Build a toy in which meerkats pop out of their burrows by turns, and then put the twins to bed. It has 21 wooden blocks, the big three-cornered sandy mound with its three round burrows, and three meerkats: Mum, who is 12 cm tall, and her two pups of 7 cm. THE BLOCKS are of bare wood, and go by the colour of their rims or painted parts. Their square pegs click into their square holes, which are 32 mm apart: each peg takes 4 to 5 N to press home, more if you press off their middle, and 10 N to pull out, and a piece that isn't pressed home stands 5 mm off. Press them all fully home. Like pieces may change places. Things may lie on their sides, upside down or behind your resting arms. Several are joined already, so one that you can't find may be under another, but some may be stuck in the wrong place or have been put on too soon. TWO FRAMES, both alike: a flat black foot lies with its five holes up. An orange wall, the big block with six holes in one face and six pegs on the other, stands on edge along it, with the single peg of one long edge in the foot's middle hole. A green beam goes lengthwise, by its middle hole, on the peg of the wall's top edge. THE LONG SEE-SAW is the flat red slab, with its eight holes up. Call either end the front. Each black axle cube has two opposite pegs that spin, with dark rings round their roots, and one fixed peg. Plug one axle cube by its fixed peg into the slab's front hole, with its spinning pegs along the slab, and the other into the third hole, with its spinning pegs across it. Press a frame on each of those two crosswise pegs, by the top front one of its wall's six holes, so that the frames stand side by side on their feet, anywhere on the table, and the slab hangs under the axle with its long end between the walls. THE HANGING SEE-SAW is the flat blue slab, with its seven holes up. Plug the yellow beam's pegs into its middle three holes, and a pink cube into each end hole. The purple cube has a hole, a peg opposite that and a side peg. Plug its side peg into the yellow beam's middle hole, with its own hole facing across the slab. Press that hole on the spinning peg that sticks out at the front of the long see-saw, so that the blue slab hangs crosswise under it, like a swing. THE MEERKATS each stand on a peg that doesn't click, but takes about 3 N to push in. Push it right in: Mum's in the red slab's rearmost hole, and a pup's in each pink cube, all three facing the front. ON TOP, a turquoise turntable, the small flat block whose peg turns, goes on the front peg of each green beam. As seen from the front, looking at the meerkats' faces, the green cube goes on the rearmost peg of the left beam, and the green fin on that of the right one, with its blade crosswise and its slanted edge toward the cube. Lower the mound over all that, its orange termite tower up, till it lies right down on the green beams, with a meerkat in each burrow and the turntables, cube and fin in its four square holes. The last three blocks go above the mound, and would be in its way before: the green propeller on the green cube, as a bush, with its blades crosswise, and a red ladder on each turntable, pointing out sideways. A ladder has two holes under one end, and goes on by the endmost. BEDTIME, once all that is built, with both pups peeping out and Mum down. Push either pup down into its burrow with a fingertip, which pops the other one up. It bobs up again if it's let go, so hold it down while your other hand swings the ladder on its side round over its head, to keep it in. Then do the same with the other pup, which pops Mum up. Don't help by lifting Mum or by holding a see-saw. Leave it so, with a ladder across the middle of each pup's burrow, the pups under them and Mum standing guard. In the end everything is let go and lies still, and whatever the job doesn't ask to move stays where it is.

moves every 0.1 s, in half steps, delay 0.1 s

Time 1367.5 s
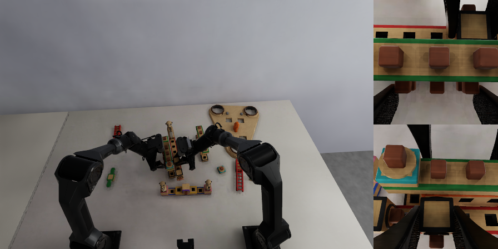C553 R487706355431571485478500598031 L469709360550586508521497402077

L499504504
L498504506
L498504506
L498504506
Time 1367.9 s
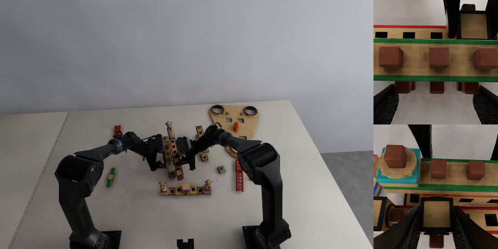C553 R487706355432572485478499597031 L469709360550586508521497402077

L498504506
L498504506
L498504506
L498504506
R500500503497502500490 L499502504
R500500503493502500490 L499498502
R500500503487502498490
R500500503482500497490 L498500503
R499502502480500498490 L498502503
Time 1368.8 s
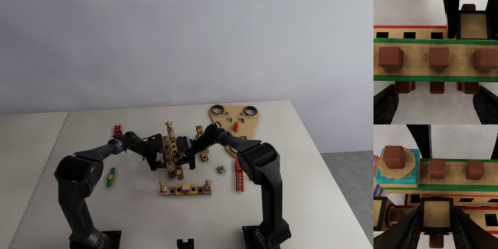C553 R487705355433572483478502598031 L469708360551586509521497402077

R499504502480502498490 L498504503
R499504502482502497490 L498504503
R499504502484502498490 L498504503
R499504502488502499490 L498504503
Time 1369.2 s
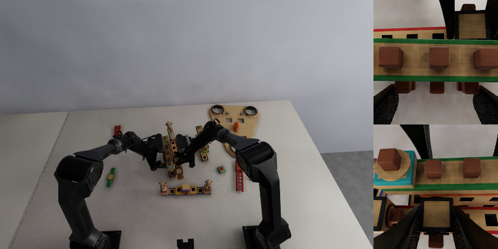C553 R487705355434572478478510597031 L469708360551586509522497402077

R499504502493502500490 L498504503
R499504502 L498504503
R499504502 L498504503
R499504502 L498504503
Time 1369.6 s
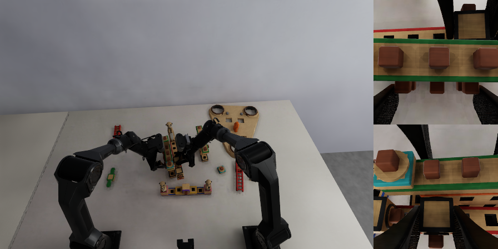C553 R487705355435572476479514597031 L469708360551586509522497402077

R499504502 L498504503
R499504502 L498504503
R499504502 L498504503
R499504502 L498504503
L499504502
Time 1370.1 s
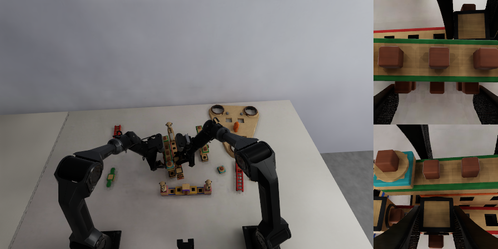C553 R487705355435571475479514597031 L469708360550586509522498402077

hold
R500500500499500502520 L499500502
R500500500499500502520 L500498500
R500500500500500500516
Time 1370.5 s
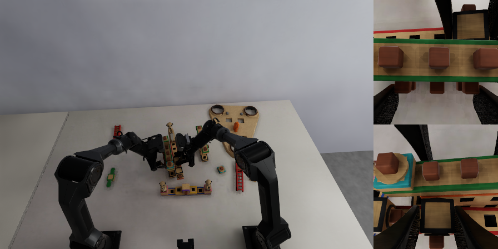C553 R486704355433570474478515596041 L469709361549586511522499402077

R515520511502504494500 L502494494
R514528515503504492500 L504492495
R514528515503504492500 L504494495
R514528515503506492500 L504494495
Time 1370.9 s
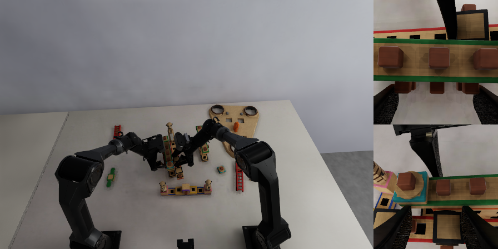C553 R485702353432568472476516596050 L469709361548587511523500403077

R514530515504506491500 L504492495
R514530515504506491500 L504492495
R514530515504506491500 L504494495
R514530515504506491500 L504492495
R514532515504506491500 L504492495
R514530515503506492500 L504494495
R513528517503506492500 L504494495
R512528514503506492500 L504492495
R512528514503506492500 L504492495
R512528514503506492500 L502494494
R512528514503506492500 L504494495
R514528515503506492500 L504494495
R512526514503506492500 L504492495
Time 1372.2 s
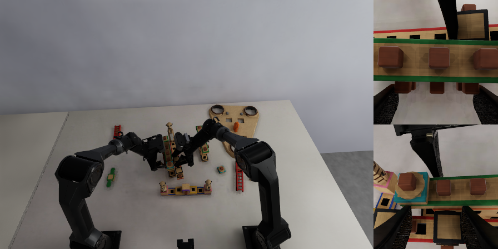C553 R485702353432568472476516596050 L469709361548587511523500403077

R511522513502504494500 L504492495
R512520511502504494500 L504494495
R512518511501504496500 L504494495
R512518511501504496500 L504492495
R512518511501504496500 L504492495
R512518511501504496500 L504494495
R512518511501504496500 L504494495
R512518511501504496500 L504492495
R512518511501504496500 L504492495
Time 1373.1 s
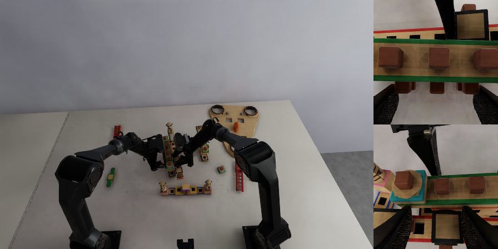C553 R485702354432569473477515596050 L469709361548587511523500403077

R512516511 L504492495
R511514508 L504494495
R508510506 L504494495
R506504505 L504494495
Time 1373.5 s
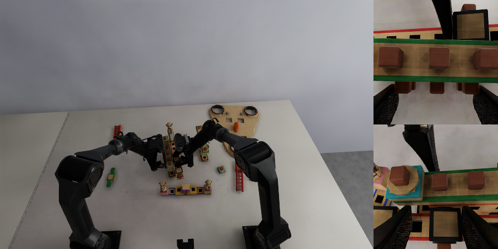C553 R485704354433569474477515596050 L469709361548587511523500403077

R506502505 L504494495
R505502506 L504494495
R505502506 L504494495
R506502505 L504494495
R505502506 L504494495
R505500506 L504494495
R505500506 L501496496
R505500506 L501496496
R505500506 L502496497
R504500505 L502496497
R504500505 L502496497
L502496497
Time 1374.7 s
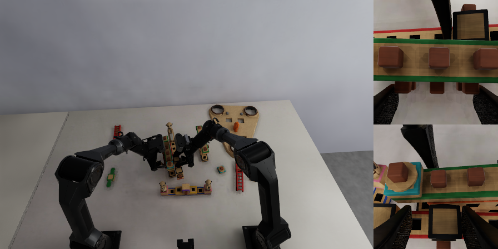C553 R486704354433570474478515596050 L469709361548587511523500403077

L502496497
L501496498
L501496498
R506492505 L501496498
R513486507503500502500 L501496498
R522474511505500506500
R527464510507498507500
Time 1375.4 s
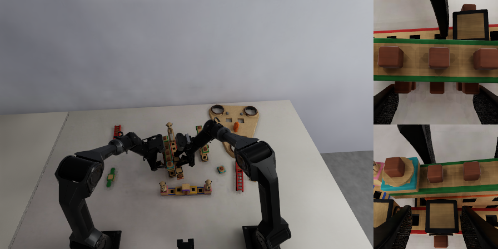C553 R487705355433570474479515597050 L469709361548587511523500403077

R535446513508502506500
R541434512508506503500
R538428515504516491500
R533430519498526479500
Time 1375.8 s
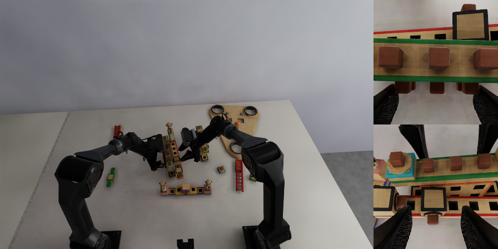C553 R493697360431570481482509598050 L469709361549587512523500403077

R526432521495534477500
R522432524495536477500
R519432521498538479500
R520432520500540480500
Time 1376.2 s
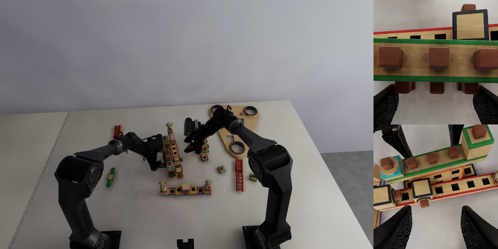C553 R499688365439579493503511599050 L469709361549587512523500403077

R520428520502542484500
R521426522502542487500
R521424522505544489500
R521422522506544492500
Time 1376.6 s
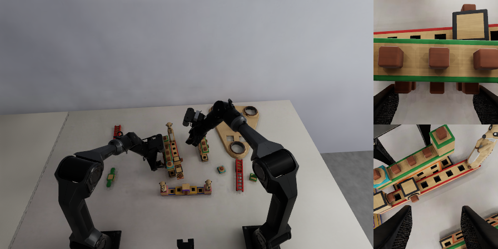C553 R502679369446584505525510596050 L469709361549587512523500403077

R522422518506544495500
R523420519508544499500
R524430515508546499500
R525440510506546499500
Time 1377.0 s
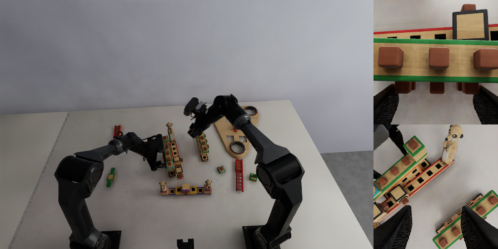C553 R506667373454586522551505586050 L469709361549587511523500403077

R525462506506546499500
R524476505503548500500
R523500499501548498500
R523520495501548498500
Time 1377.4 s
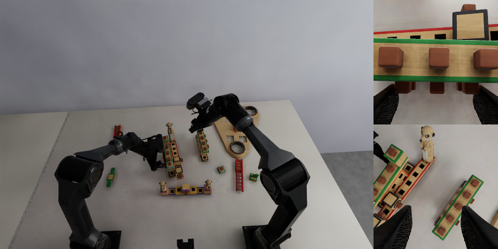C553 R510663374464587533572503569050 L469709361549587511523500403077

R525540486501546496500
R526550481501546496500
R525556476505546496500
R524558473507544497500
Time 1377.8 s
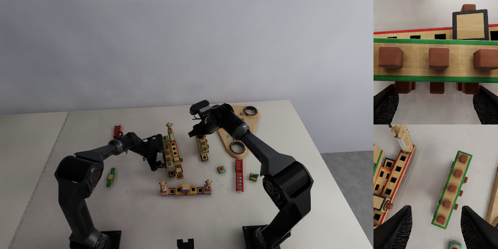C553 R514670371476589538586501550050 L469709361549587511523500403077

R514534483508530499500
R511526485510524503500
R509522484512520504500
R508526481511520505500
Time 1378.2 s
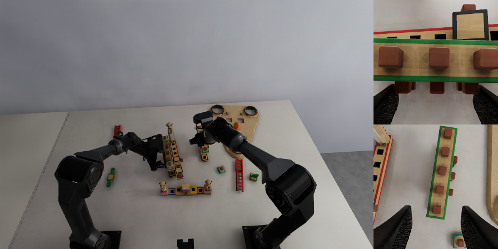C553 R519681367489590543595497530050 L469709361549587511523500403077

R504522484509518504500
R500510490509512504500
R496506499508506503500
R495504504508502503500
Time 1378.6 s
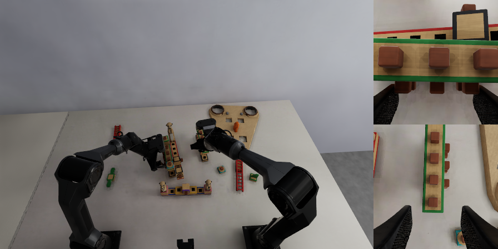C553 R521686364494588546598497519050 L469709361549587511523500403077

R494506505505500504500
R492510504
R494512505
R494518505503500502500
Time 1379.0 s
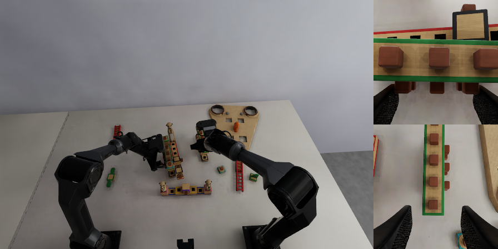C553 R520687364493587548598498518050 L469709361549587511523500403077

R494516505
R495510504
R495504504
R496502502
